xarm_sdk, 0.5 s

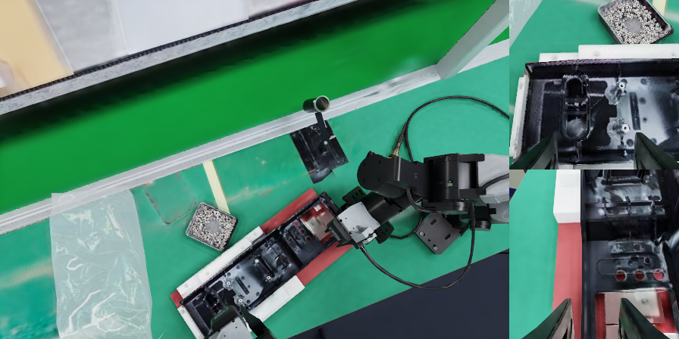R 136 -69 72, 4 72 -69, 100 -7 -2, 31. L 149 181 101, 69 -7 -72, -7 -100 2, 50. Camera 206 82 760, 19 -16 -97, -65 -76 0
right.set_servo_cartesian([136.5, -68.8, 71.8, -178.3, -46.3, 84.7])
right.set_gripper_position(273)
left.set_servo_cartesian([149.2, 180.6, 100.8, 178.0, -43.7, -2.8])
left.set_gripper_position(435)

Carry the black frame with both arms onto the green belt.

right.set_servo_cartesian([136.2, -68.7, 71.8, -178.2, -46.3, 84.6])
right.set_gripper_position(268)
left.set_servo_cartesian([151.8, 191.1, 94.8, 180.5, -44.1, -3.8])
left.set_gripper_position(436)
